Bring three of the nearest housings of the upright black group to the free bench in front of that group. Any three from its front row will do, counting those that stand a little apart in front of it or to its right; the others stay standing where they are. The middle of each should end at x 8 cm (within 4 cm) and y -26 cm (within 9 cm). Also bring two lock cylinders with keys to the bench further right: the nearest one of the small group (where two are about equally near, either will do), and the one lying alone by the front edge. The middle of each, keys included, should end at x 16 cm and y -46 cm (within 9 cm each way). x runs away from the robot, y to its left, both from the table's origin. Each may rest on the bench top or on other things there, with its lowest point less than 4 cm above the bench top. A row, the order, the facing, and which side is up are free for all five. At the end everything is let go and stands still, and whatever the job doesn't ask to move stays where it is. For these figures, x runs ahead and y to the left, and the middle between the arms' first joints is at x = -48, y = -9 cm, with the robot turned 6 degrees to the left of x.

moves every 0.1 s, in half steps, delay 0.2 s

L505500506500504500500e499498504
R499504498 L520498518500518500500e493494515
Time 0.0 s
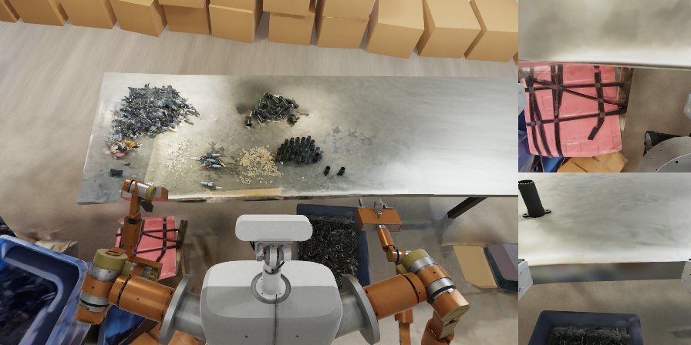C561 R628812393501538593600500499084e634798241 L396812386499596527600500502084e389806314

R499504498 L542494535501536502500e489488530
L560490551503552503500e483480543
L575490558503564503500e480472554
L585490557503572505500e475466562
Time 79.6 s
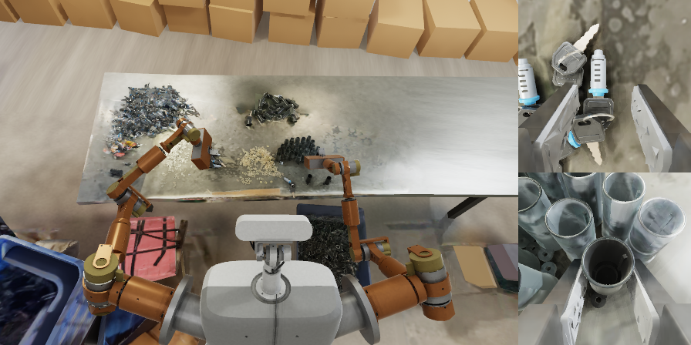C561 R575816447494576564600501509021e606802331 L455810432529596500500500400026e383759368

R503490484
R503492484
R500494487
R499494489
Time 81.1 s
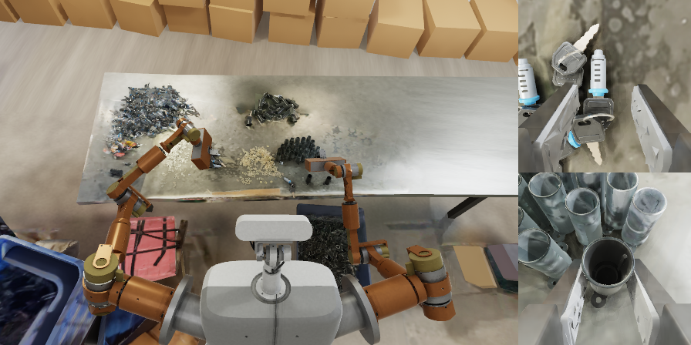C561 R575812440494576564600500509021e605804326 L455810432529596500500500400026e383759368

R499508379e544528421
R500506444e522512461
R499502489
hold
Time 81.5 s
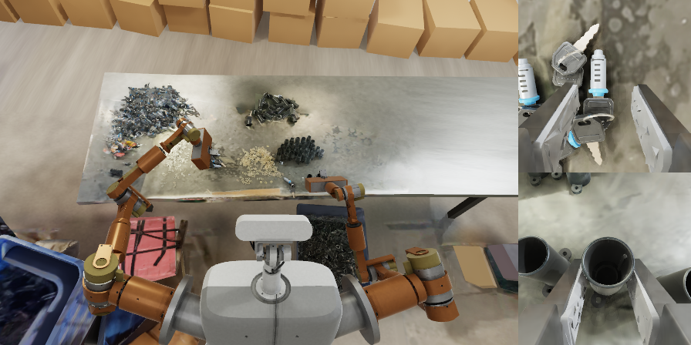C561 R573813417493577564600501510021e612809313 L455810432529596500500500400026e383759368

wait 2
R500506500
R500512500
R500514500
R500512500
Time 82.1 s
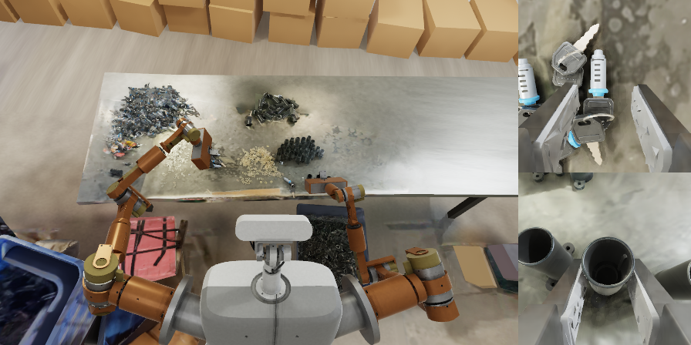C561 R573813417493576564600501510021e612809312 L455810432529596500500500400026e383759368

R500508500
R500506500
R500504500500500500514
R500500500500500500513
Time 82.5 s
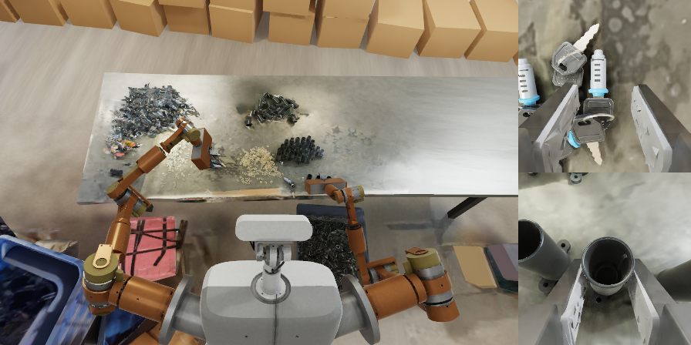C561 R573815417493576564600501509021e613809311 L455810432529596500500500400026e383759368

hold
hold
hold
hold
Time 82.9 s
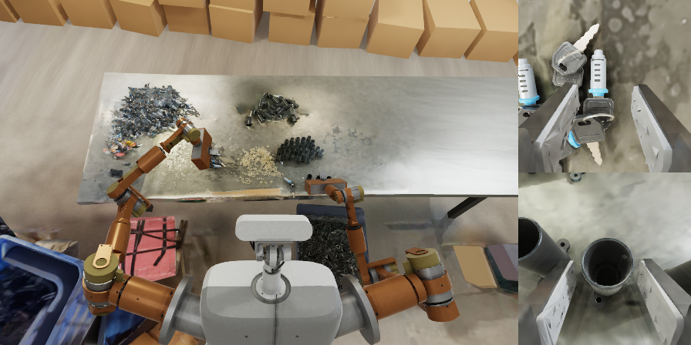C561 R573816417493576564600501509033e613809311 L455810432529596500500500400026e383759368

R500484500
R500468500
R500460500
R500460500
R499454502
R499448502
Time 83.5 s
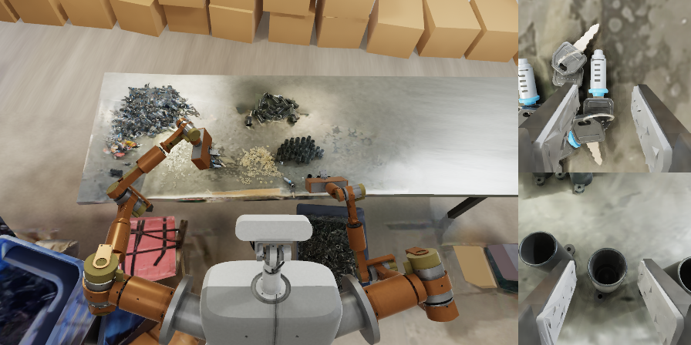C561 R573810416493577564600501509033e611808314 L455810432529596500500500400026e383759368

R499468502
R500490500
R500500500
hold
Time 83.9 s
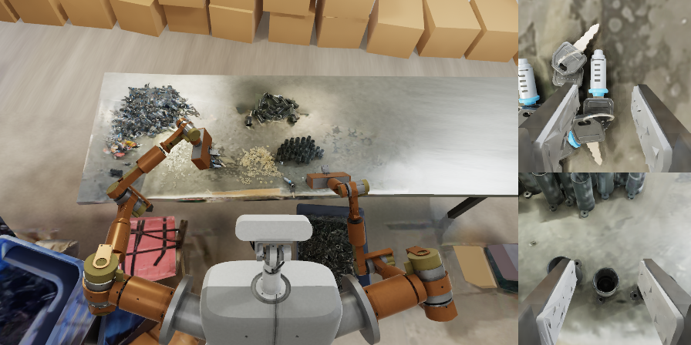C561 R573802417493576564600501509033e610807319 L455810432529596500500500400026e383759368

hold
R492502500500494500500e502500501
R475506499496480499500e503498505
R455512497494464498500e503496509
R439514494494452498500e507496512
R428512489496442499500e507494517
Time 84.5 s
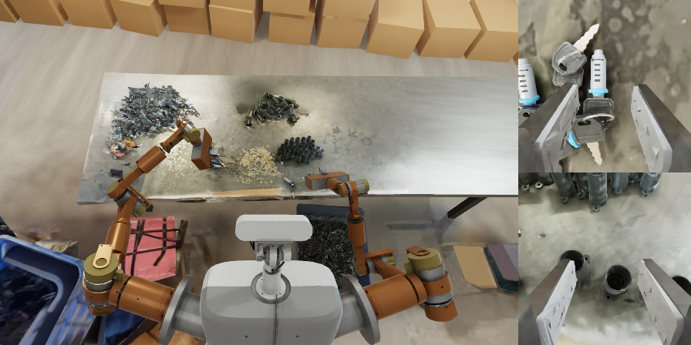C561 R571803416489577563599500516033e610807319 L455810432529596500500500400026e383759368

R429506487498440501500e507494517
R436498485501444502500e505494518
R442492485505448506500e506494514
R456492487505460506500e507496512
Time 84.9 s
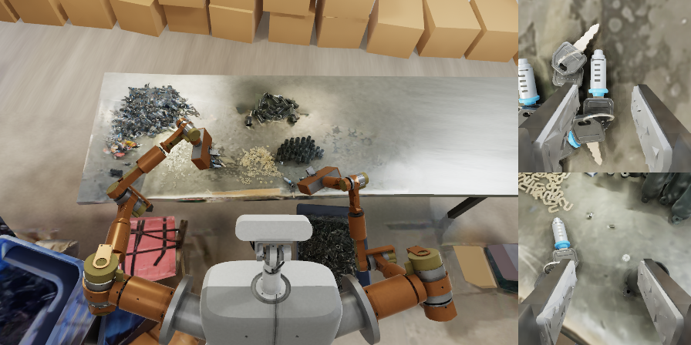C561 R556805414466579551584500555033e611806323 L455810432529596500500500400026e383759368

R475494493503478505500e504496507
R490498497499492502500e501498504
hold
hold
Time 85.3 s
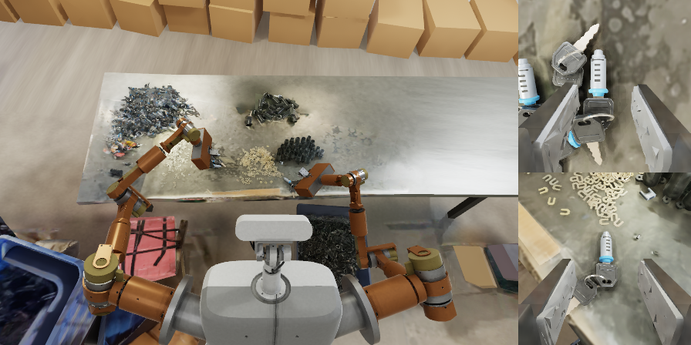C561 R547804411450576541564501577033e612805325 L455810432529596500500500400026e383759368

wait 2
R496510505
R491520508
R489524509
R489524509
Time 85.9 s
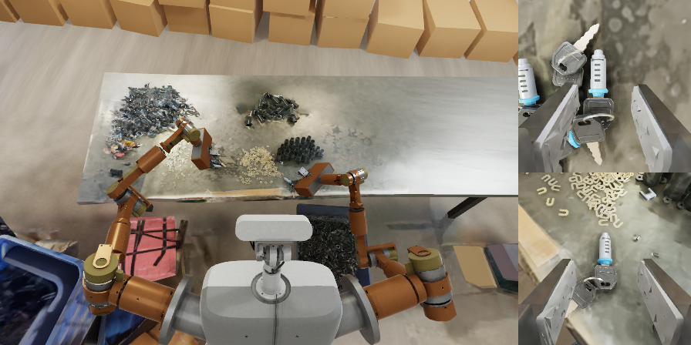C561 R547804412450576541564501577033e612805325 L455810432529596500500500400026e383759368

R489522509
R489520509
R488520511
R486522511
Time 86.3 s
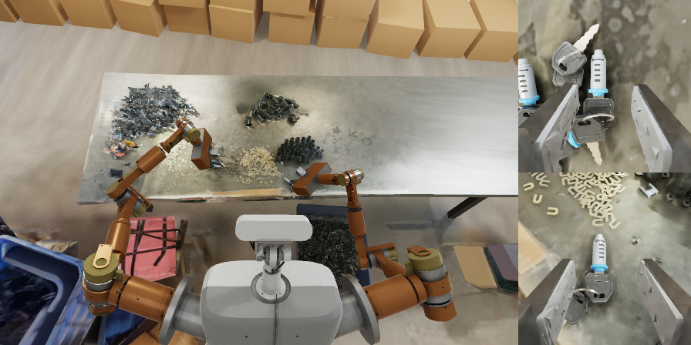C561 R545809415450576541564501577033e612805324 L455810432529596500500500400026e383759368

R486522511e482502490
R486522511e480502490
R485520508
R486522511
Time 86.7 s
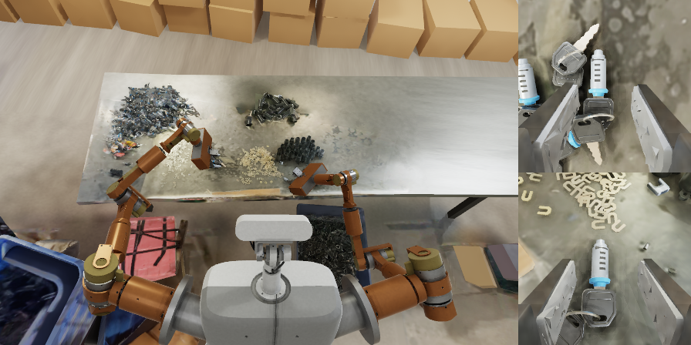C561 R542814417450576541564500577033e609805324 L455810432529596500500500400026e383759368

R489516507
R494510505
R497508503
R497504503
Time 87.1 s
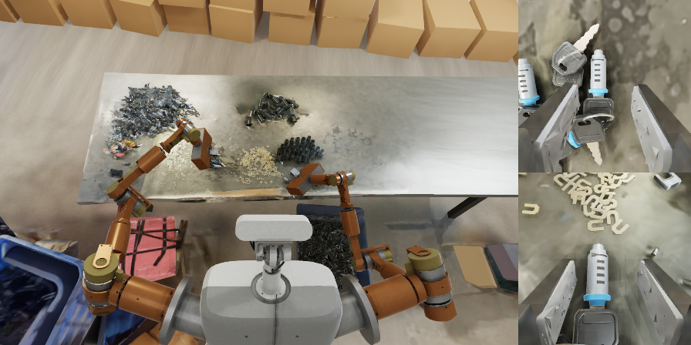C561 R540818419450576541564501577033e608805323 L455810432529596500500500400026e383759368

R498502501502500501474
R500500500502500501474
R500498500500500500493
hold
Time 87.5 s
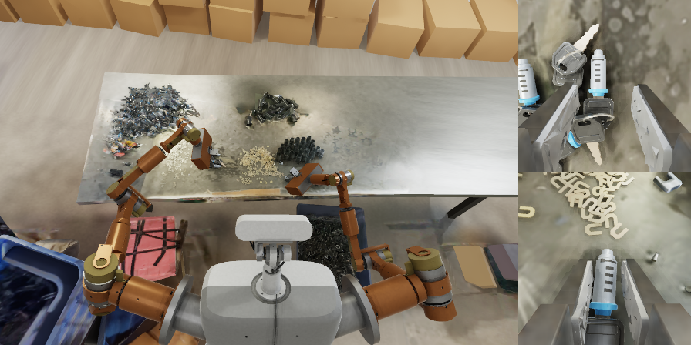C561 R539819420450576541564501577015e607805323 L455810432529596500500500400026e383759368

hold
hold
R500478500500500500504
R500458500
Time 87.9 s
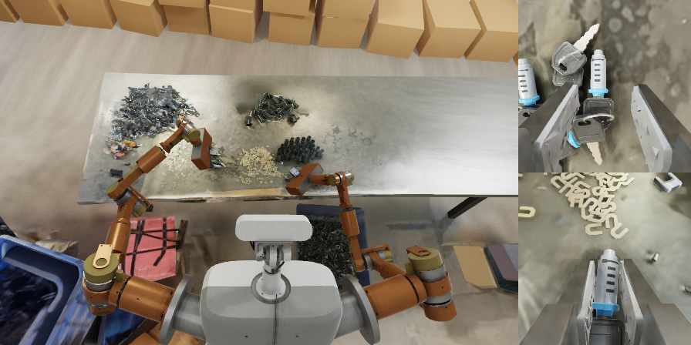C561 R539819420450576541564500577012e607805323 L455810432529596500500500400026e383759368

R500450500e479490521
R499446502e477488522
R503446503500508500500
R509444505500514500500
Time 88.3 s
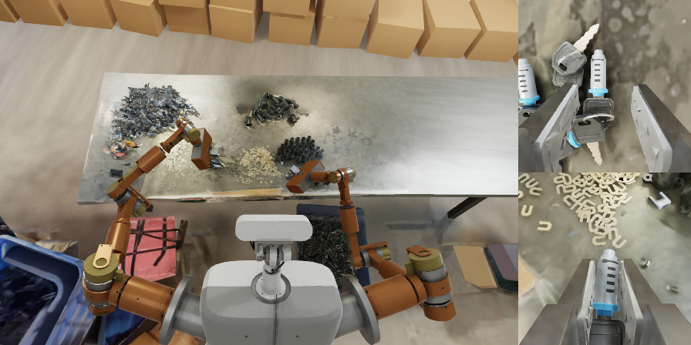C561 R539811419450577541564501577012e605804326 L455810432529596500500500400026e383759368

R513444506500516500500
R512442508500518500500
R510442507500518500500
R510440507502518501500
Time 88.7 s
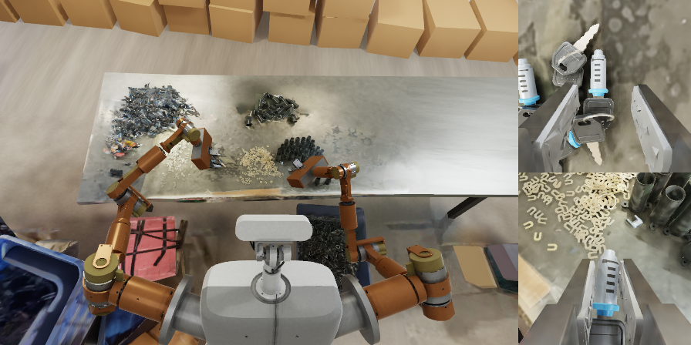C561 R541799420455577545571501570012e601801330 L455810432529596500500500400026e383759368

R507466504502510501500e476490510
R502492501e485496500
hold
hold
